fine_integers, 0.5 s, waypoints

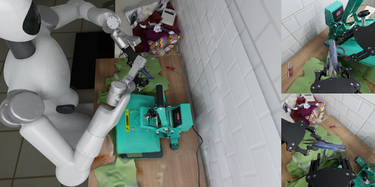R 452 -7 272, 46 64 -61, 81 -59 -1, 49. L 448 63 266, 53 -58 -62, -74 -67 0, 32. Camera 401 -495 1054, 4 45 -89, 100 -9 0
45193,-713,27194,-22334,-11345,-10917,4927,44823,6344,26579,23330,-10272,11271,3250

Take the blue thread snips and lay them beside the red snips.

44797,-1285,27744,-22337,-11339,-10916,4988,44637,6097,26641,23241,-10308,11255,1882
